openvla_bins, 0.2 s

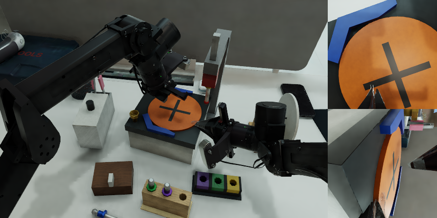R 96 43 674, -77 -17 62, -26 -80 -54, 0. L 0 -27 693, 23 47 85, 77 45 -45, 0. Camera 606, 0 -72 -70

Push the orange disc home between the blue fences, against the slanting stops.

138 125 126 129 128 128 0 125 136 117 130 153 137 44
